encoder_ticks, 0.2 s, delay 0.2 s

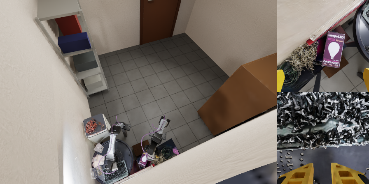R joints 6 118 92 -57 -3 -26, 414 -181 54, 11 7 -99, 52 -85 0, 18. L joints -16 79 98 -83 -7 -13, 281 172 297, 46 0 -89, -1 -100 0, 93. Camera 448 92 1635, -52 -13 -85, -24 97 0
2115,3392,3094,1395,2014,1754,18,1867,2943,3164,1107,1968,1896,93

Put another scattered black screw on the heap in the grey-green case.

2116,3306,3046,1286,2063,1664,19,1867,2943,3164,1107,1968,1896,93
